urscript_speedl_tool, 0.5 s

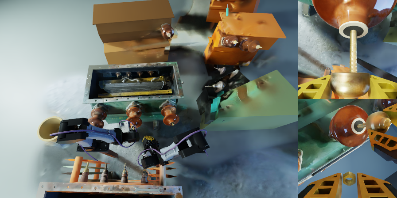R -6 966 197, -42 42 80, -83 -53 -16, 14. L -110 1007 230, 24 89 38, 90 -35 24, 37. Camera 1767, 1 89 45, 100 -1 0

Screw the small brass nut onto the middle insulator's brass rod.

speedl(in_tool([0.000, 0.000, 0.000, 0.00, 0.00, 0.00]), a=5) # right
rq_move(255) # right
speedl(in_tool([0.038, -0.001, 0.040, 0.01, 0.00, -0.01]), a=5) # left
rq_move(184) # left
